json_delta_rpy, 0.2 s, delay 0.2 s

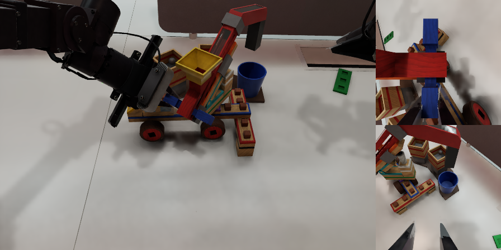R 391 -230 231, 45 64 -62, 81 -58 -2, 26. L 362 66 128, 10 -75 -65, -64 46 -62, 16. Camera -74 40 533, 68 -2 -74, 0 -100 2

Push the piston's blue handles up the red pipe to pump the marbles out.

{"right": {"grip": 0.31}, "left": {"position": {"x": 2.7, "y": 2.1, "z": 1.4}, "rotation": {"roll": -0.3, "pitch": -0.1, "yaw": -1.1}, "grip": 0.00}}
